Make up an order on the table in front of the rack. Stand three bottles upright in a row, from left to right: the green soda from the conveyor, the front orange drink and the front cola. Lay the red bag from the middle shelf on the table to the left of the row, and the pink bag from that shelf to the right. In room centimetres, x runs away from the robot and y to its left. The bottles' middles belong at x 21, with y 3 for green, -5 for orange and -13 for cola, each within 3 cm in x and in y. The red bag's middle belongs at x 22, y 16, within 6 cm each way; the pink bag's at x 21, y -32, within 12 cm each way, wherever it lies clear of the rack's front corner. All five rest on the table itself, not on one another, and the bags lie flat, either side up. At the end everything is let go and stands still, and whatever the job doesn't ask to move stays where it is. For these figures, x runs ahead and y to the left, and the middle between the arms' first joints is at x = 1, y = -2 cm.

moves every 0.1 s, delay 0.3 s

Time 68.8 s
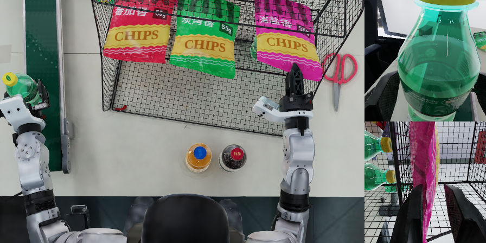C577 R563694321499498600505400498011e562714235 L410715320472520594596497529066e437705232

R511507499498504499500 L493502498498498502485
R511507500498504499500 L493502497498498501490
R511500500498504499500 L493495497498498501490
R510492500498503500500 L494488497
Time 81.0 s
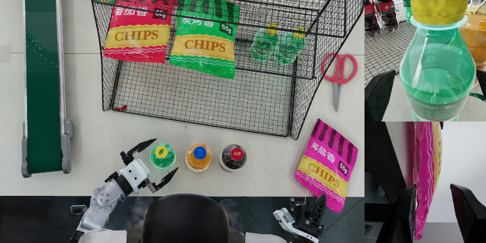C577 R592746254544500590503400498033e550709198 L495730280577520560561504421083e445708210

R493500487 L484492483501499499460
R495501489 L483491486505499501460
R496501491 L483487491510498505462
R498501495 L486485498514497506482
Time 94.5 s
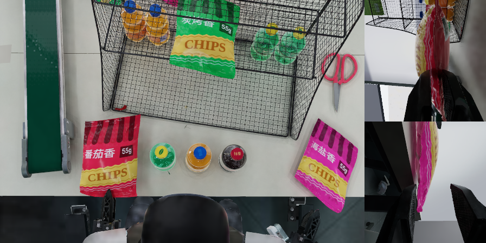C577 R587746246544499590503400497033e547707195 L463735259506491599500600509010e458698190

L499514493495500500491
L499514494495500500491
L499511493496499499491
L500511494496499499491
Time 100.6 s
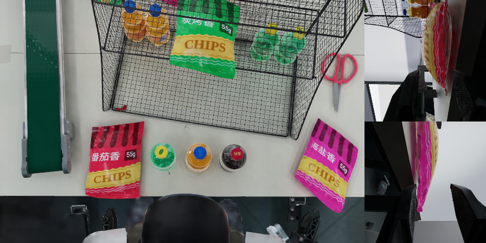C577 R587746246544499590503400497033e547707195 L461745247505500600501600500032e459700191

L501501498
L501501498
L501501498
L502501498
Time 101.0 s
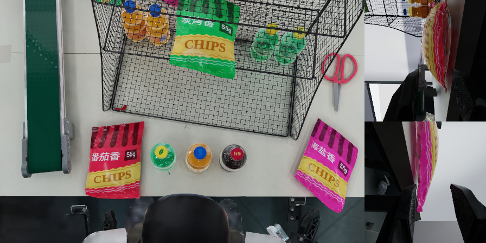C577 R587746246544499590503400497033e547707195 L461746246505501600501600499032e459700191

L501501499
L501501499
hold
L501501499
L501501499
L501501499
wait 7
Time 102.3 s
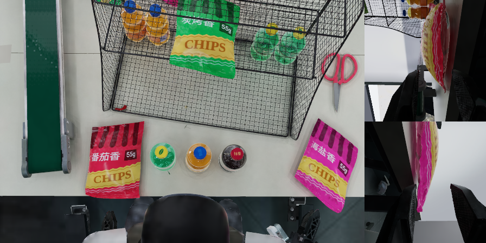C577 R587746246544499590503400497033e547707195 L462746246506501600500600499032e459699191

hold
hold
hold
hold
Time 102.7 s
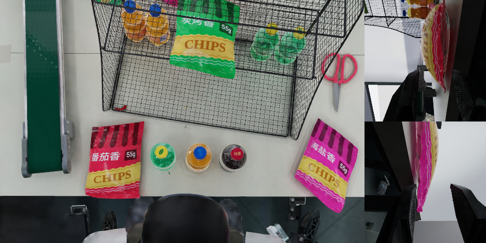C577 R587746246544499590503400497033e547707195 L462746246506501600500600499032e459699191

hold
hold
hold
hold
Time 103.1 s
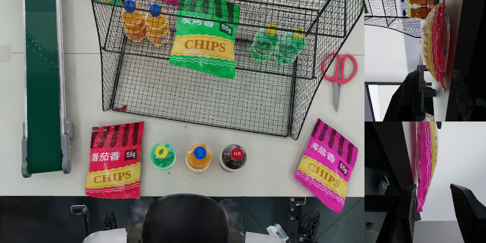C577 R587746246544499590503400497033e547707195 L462746246506501600500600499032e459699191

done
